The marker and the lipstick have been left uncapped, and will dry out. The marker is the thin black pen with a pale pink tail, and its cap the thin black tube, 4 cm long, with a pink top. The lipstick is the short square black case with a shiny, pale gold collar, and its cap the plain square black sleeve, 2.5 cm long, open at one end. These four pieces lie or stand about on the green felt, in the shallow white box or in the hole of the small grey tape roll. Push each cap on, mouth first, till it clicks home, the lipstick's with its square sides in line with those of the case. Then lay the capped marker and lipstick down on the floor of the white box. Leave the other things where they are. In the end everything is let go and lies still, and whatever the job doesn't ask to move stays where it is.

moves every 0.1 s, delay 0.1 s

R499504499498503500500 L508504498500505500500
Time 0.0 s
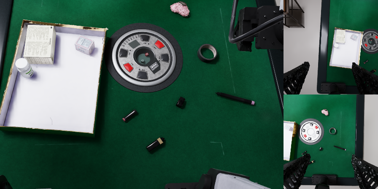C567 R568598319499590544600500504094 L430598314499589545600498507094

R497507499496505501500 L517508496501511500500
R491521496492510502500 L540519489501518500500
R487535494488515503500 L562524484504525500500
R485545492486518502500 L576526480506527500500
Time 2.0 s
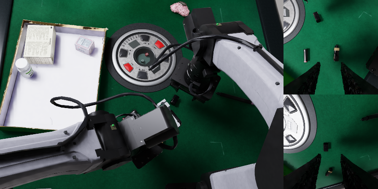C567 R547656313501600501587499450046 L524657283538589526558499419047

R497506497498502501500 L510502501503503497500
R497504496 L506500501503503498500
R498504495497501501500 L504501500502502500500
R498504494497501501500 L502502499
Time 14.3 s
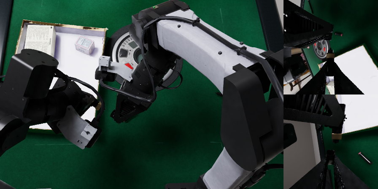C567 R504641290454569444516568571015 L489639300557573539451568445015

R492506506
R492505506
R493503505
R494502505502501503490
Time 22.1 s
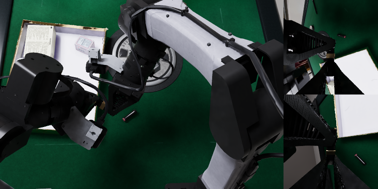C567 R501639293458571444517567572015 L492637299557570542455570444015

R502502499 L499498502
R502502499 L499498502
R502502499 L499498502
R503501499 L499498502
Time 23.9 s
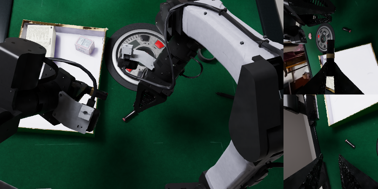C567 R522641300455577455523558578037 L485633304552572546476564427015

R584507516520492492500 L482522508472458484490
R583510518521491492500 L482525509473456485490
R583512521522490491500 L481529510473455486490
R581515526524490491506 L480534510473454486490
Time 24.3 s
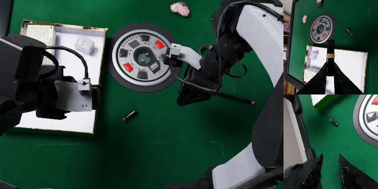C567 R547643305459586470528543586037 L481640307546578543514541410015

R581517529525490490506 L480538511474453486490
R579521530526491490505 L482544510475453486490
R578524531526491489500 L484552508475454487490
R566528528524491490500 L486556505481464490490
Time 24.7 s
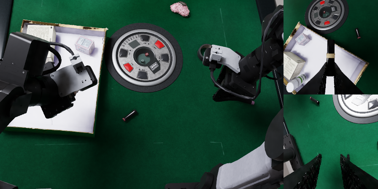C567 R571648312465593491530520593044 L478651309538585537555511417015

R557531526521492490500 L489555505488473493490
R538529520514492492500 L491542505495483497490
R526525516510494493500 L494529507500489498490
R517516512506495494500 L494514508503492499490
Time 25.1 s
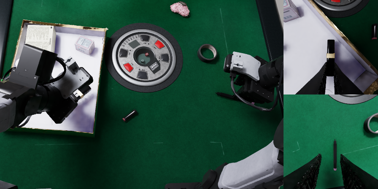C567 R583656316470595504526505596044 L476665309536588532570498428015

R513510508504497495500 L493509505503494500490
R512506506503498496500 L493508502501495501490
R511505503502499496500 L492510499500496502490
R509505502501499497500 L492511497499496502490
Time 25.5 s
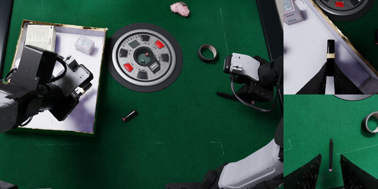C567 R584657318471596506525501597044 L477664311537586536571499429015

R509505501500499497500 L492511496499496502490
R507504501500499497500 L493509497499497502490
R506503501 L495505499
R504501501 L497502501
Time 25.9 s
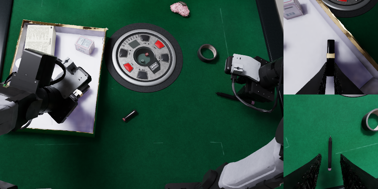C567 R585658318473596506524500597044 L475667311534587536573500431015

R502501500
hold
hold
hold
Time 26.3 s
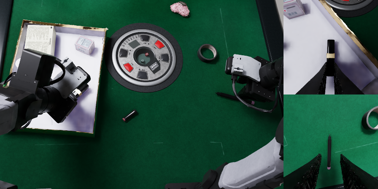C567 R586658318474596506523500597044 L475667311534586537573500432015

hold
L500500499499500500522
L500500499499500500522
L500500499499500500517
hold
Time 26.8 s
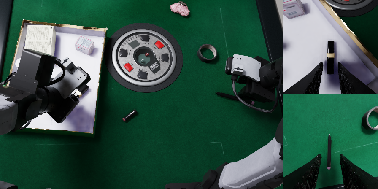C567 R586658318474596506523500597044 L475667311534587537573500432036

hold
hold
L500491499
L500481499
L503457499
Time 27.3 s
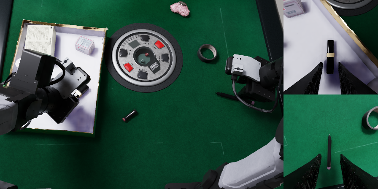C567 R586658318474596506523500597044 L474667310533588535573499432037

L506433502
L523427497503504500500
L536437486499508501500
L554469472495511502505
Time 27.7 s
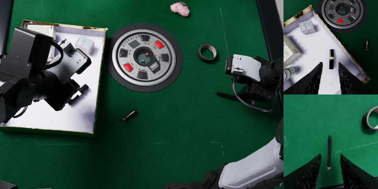C567 R586658318474596506523500597044 L481646313537584540571502429037

L560490470494509503505
L561513472495506503506
L560524480497503502500
L547527492
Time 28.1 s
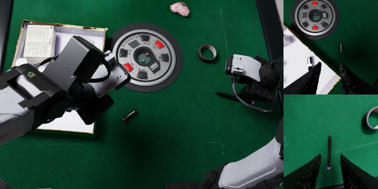C567 R586658318474596506523500597044 L501648300538589526560498420044

L539527501505497498500
L524521506506496497500
L515516506506497497500
L511505507506498496500
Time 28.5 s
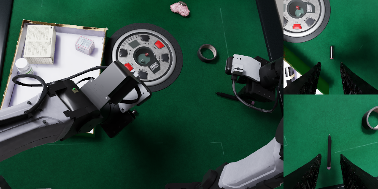C567 R586658318474596506523500597044 L508658299536589527561499421044

L509499506505499496500
L508497504504500497500
L506498501503501499500
L505499500
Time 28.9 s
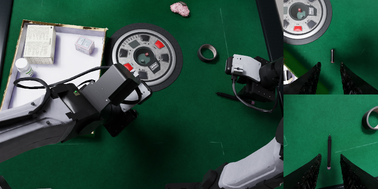C567 R586658318474596506523500597044 L509658300538588529562499422044

L505499500
L504500500
L503500500
hold
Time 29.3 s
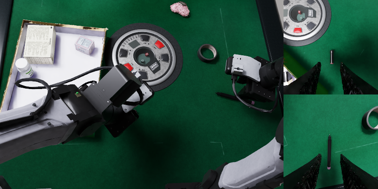C567 R586658318474596506523500597044 L510658300539587531562500421044

hold
hold
hold
R503509498500500500493 L502510498500500500495
R506519497500500500493 L505520497500500500495
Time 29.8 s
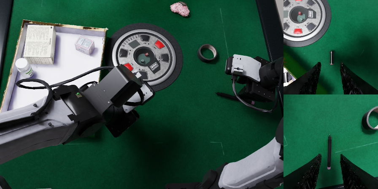C567 R586659318474596506524500597042 L511658300539587531562501421043

R507526498500501500492 L504527497500500500492
R508527502502500499495 L505526500500500499494
R507522506503499498500 L505518504502499497500
R506518508504499498500 L506512505503499497500
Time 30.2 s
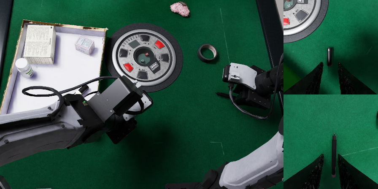C567 R586667315472596503525504597033 L510669298537589529561500421035

R505512508504499498500 L506507505503500497500
R505509507504499498500 L506504505502500497500
R504506506504499498500 L502504503
R504505506504499498500 L500504500
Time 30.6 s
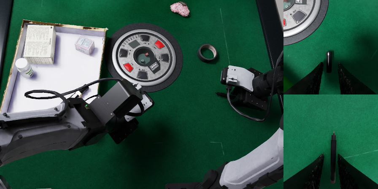C567 R587670315472596504525504597033 L513670299540586532561501421035

R504505506503499498500 L498504498
R504505506503498498500 L497504498
R504505506503499498500 L497504498
R504505506503499498500 L497504498
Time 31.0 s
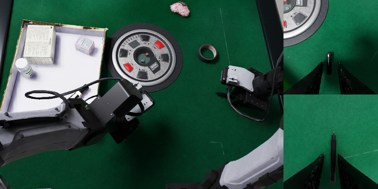C567 R587670315472596504525503597033 L513670300540586532561501421034

R504505506503499498500 L497504498
R503505505503499498500 L497504498
R503505504502499498500 L498504497
R503505504502499498500 L498504497
R503505504502499498500 L497504497
R503505504502499498500 L497504498
R503505504502499498500 L497504497
R503505505502499498500 L497504497
R503505504502499498500 L497504497
R503505505502499498500 L497503497
R503505504502499498500 L497504497
R503505504502499498466 L497503497499500502466
R503505504502499498466 L497504497499500502466
R502505499500499499488 L498503496498501501488
R502505499500499499490 L497503496498500501490
